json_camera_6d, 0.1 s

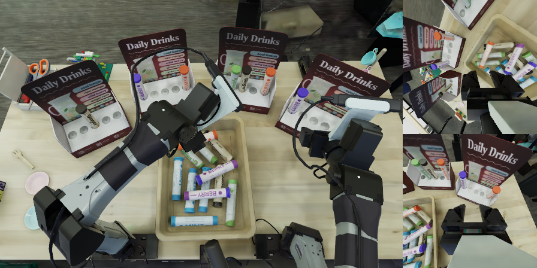R 345 -6 723, 17 -40 90, 98 12 -13, 49. L -37 -14 726, 2 -2 100, 54 84 0, 46. Camera 844, -2 -43 -90
{"right": {"position": [0.345, -0.006, 0.723], "rotation": [0.053, -0.910, -0.411, 0.985, 0.116, -0.130], "gripper": 0.049}, "left": {"position": [-0.037, -0.014, 0.726], "rotation": [0.841, -0.541, -0.025, 0.541, 0.841, 0.004], "gripper": 0.046}}

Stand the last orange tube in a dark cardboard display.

{"right": {"position": [0.336, 0.020, 0.715], "rotation": [0.080, -0.937, -0.341, 0.991, 0.111, -0.074], "gripper": 0.050}, "left": {"position": [-0.014, -0.003, 0.740], "rotation": [0.911, -0.384, 0.154, 0.396, 0.917, -0.056], "gripper": 0.044}}
